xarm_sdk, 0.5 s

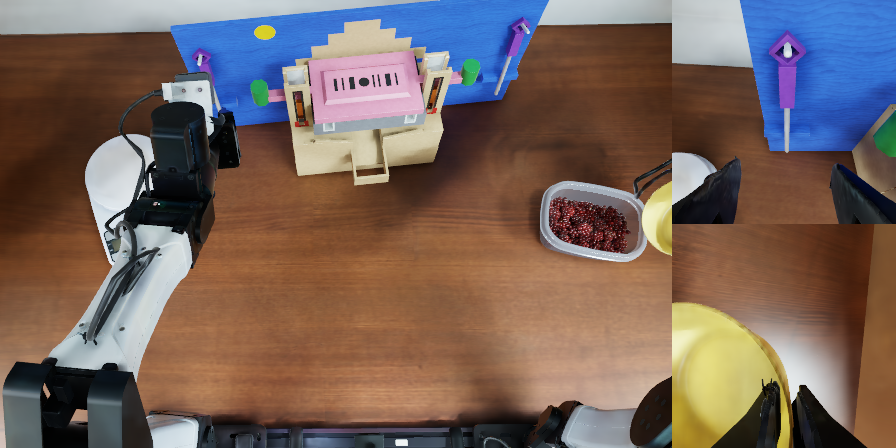R 316 -495 185, 33 -46 -82, 6 -86 51, 5. L 450 233 200, 86 9 -50, 10 -99 0, 55. Camera 29 38 895, 35 1 -94, -1 -100 -1
right.set_servo_cartesian([315.8, -495.0, 185.1, 148.5, -14.7, 12.8])
right.set_gripper_position(48)
left.set_servo_cartesian([450.2, 232.8, 200.2, 179.9, -60.0, 6.1])
left.set_gripper_position(492)

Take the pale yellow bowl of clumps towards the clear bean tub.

right.set_servo_cartesian([265.2, -408.0, 201.9, 176.9, -25.3, 5.5])
right.set_gripper_position(0)
left.set_servo_cartesian([450.3, 232.8, 200.2, 179.9, -60.0, 6.1])
left.set_gripper_position(494)
